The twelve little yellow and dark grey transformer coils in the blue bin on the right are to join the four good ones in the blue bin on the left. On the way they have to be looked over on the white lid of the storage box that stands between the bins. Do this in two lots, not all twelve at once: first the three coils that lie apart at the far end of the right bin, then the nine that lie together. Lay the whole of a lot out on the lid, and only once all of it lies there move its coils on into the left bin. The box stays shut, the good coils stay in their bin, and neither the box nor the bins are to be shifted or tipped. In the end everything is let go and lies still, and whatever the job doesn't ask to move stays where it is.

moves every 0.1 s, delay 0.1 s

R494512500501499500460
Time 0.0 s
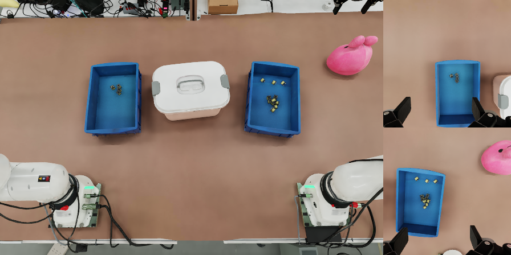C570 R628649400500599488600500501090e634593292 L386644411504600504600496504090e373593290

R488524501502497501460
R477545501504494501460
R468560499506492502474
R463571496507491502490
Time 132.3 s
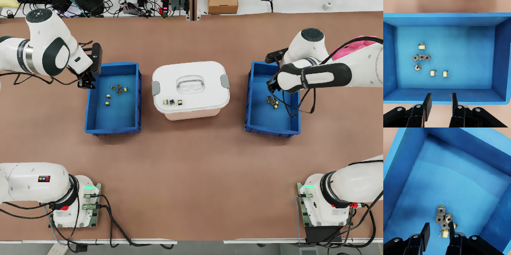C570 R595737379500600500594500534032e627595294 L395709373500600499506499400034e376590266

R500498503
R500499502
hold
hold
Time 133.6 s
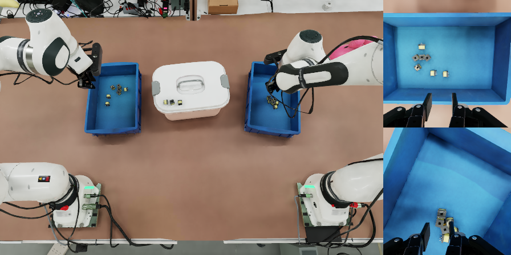C570 R594741380499600499594501534032e626596298 L395709373500600499506499400034e376590266

R499534505501503499500
R501521506502502498500
R502510506502501498500
R504502506503501497500
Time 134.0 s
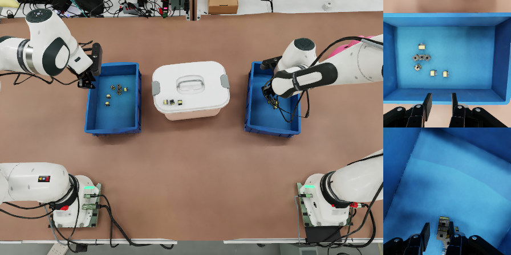C570 R593751380497600497595503531032e625600306 L395709373500600499506499400034e376590266

R505498505503501497500
R505498504503501497500
R505499503503501497500
R504499501502500498500
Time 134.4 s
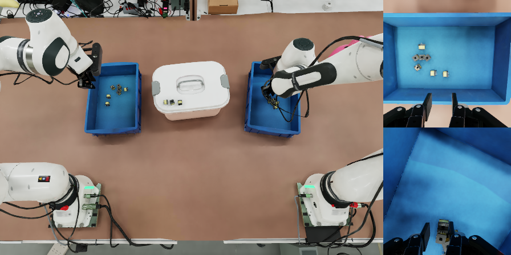C570 R593751381498600498595502531032e625600307 L395709373500600499506499400034e376590266

R502499500
R501499498
R500499497
R500503497
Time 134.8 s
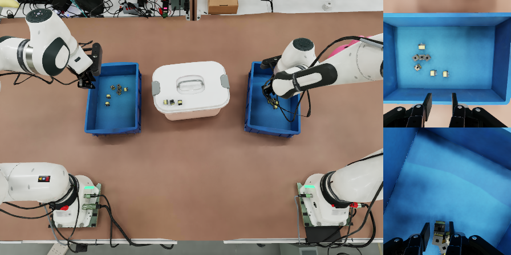C570 R594751382499600499595501531032e625600307 L395709373500600499506499400034e376590266

R500506497
R501507498
R501506499
R501508499
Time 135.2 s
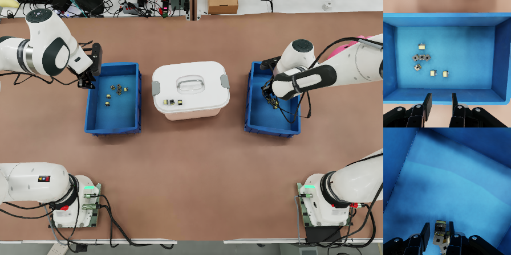C570 R594752381500600500595500531032e625601307 L395709373500600499506499400034e376590266

R500511500
R500513500
R500514500
R500511500
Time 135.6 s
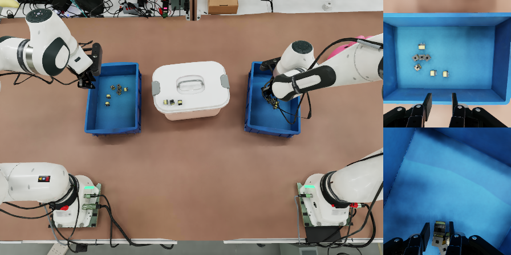C570 R594754381500600500595500531032e625601308 L395709373500600499506499400034e376590266

R500508501
R499505501
R499504501
R499503501500500500468
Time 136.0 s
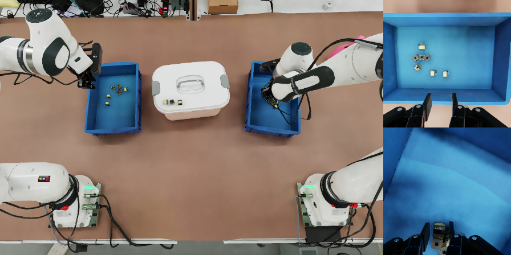C570 R594755381500600500595500531032e624602309 L395709373500600499506499400034e376590266

R499503501500500500468
R500503501500500500470
R500503501500500500486
R500503501500500500486
